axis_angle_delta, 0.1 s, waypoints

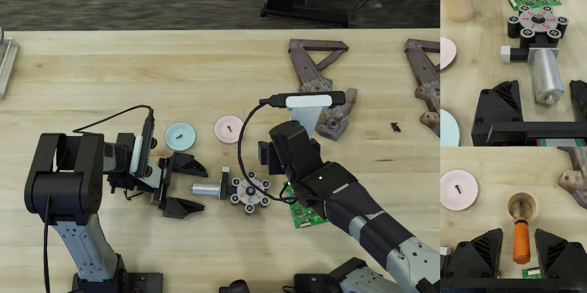R 317 -127 87, 65 4 -76, 7 -100 0, 43. L 230 65 14, -8 -95 -30, -100 8 0, 69. Camera -14 7 893, 38 1 -93, 1 -100 -1

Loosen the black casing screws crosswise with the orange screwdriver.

right position: 0.0 0.0 0.0; rotation: -0.89 0.29 -0.35 0.2; gripper: 4.2
left position: 0.0 0.0 0.1; rotation: -0.52 0.72 -0.45 0.2; gripper: 6.8
